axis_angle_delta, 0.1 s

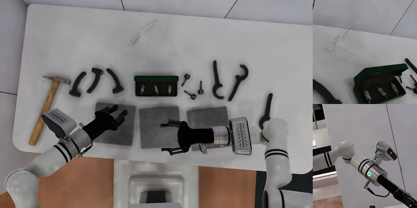R 245 -28 212, 0 100 6, 97 2 -22, 62. L 326 115 142, 53 -61 -58, -45 -79 42, 34. Camera 303 -5 868, 6 0 -100, -2 -100 0

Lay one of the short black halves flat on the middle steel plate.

left position: 1.5 0.2 -1.1; rotation: 0.49 0.50 0.71 9.7; gripper: 3.3
